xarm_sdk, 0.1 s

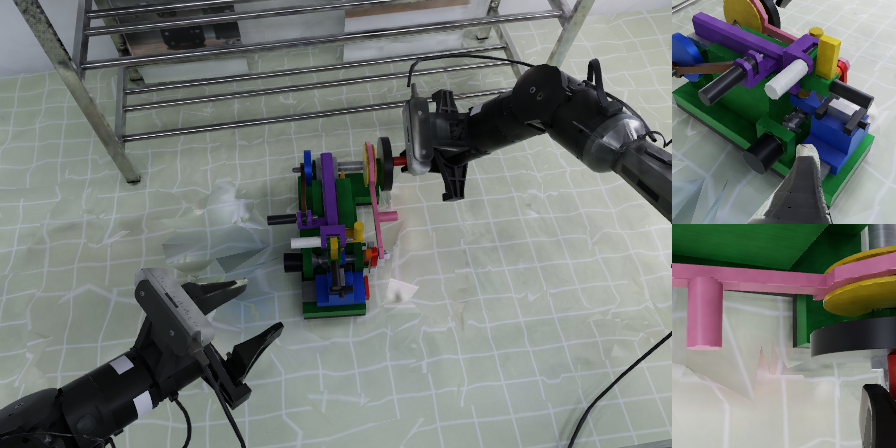R 489 -101 98, 33 49 -81, 94 -5 35, 13. L 284 120 153, 52 -77 -38, -83 -55 -2, 59. Camera 92 59 676, 47 -7 -88, -14 -99 0
right.set_servo_cartesian([488.6, -100.7, 98.2, 156.7, -28.2, 98.2])
right.set_gripper_position(109)
left.set_servo_cartesian([283.7, 119.9, 153.0, -177.4, -67.7, -58.8])
left.set_gripper_position(498)

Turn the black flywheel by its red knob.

right.set_servo_cartesian([512.2, -104.5, 97.3, 156.6, -27.9, 97.5])
right.set_gripper_position(88)
left.set_gripper_position(503)
